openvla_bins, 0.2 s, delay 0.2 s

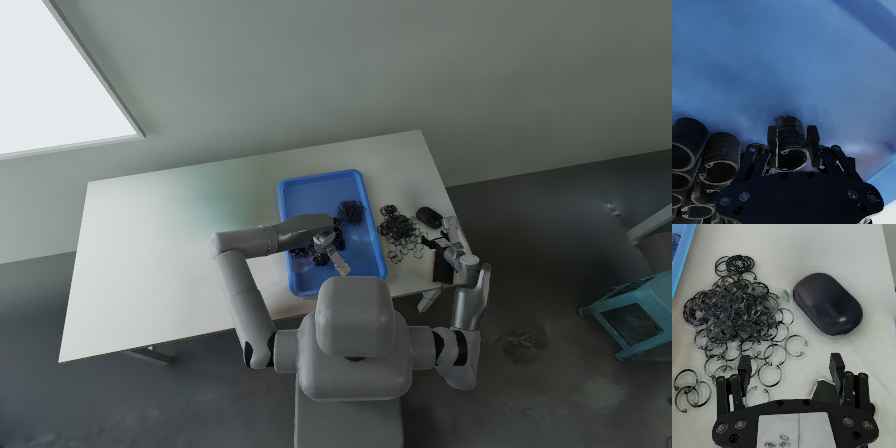R 375 47 1364, -21 -40 89, 97 -23 12, 70. L -46 146 1405, 2 48 88, -74 60 -31, 26. Camera 1336, -1 -48 -88

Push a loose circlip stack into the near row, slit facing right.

128 128 128 128 128 128 255 125 127 129 129 128 131 93
